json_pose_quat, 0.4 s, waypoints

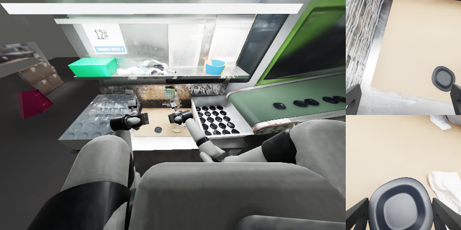R 589 56 95, 64 29 -71, 42 -91 0, 62. L 467 277 206, 69 13 -71, 19 -98 1, 90. Base. Camera 64 61 664, 69 0 -72, 0 -100 0
{"right": {"position": [0.589, 0.056, 0.095], "rotation": [0.080, -0.903, -0.200, -0.371], "gripper": 0.062}, "left": {"position": [0.467, 0.277, 0.206], "rotation": [0.032, -0.921, -0.090, -0.378], "gripper": 0.090}, "base": [0.000, 0.000, 0.000]}

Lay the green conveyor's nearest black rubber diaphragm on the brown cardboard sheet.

{"right": {"position": [0.592, 0.079, 0.067], "rotation": [0.073, -0.902, -0.201, -0.375], "gripper": 0.057}, "left": {"position": [0.467, 0.277, 0.205], "gripper": 0.089}, "base": [0.000, 0.000, 0.001]}
